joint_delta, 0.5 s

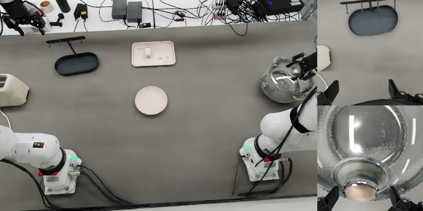R joints -19 11 -25 -125 28 111 30, 397 -762 172, 2 50 -87, -100 0 -2, 89. L joints -3 -7 6 -104 2 93 1, 506 556 440, -6 2 -100, 1 -100 -2, 88. Camera -202 19 1081, 44 -2 -90, -6 -100 -1

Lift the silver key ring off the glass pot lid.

R500510500514495492506500
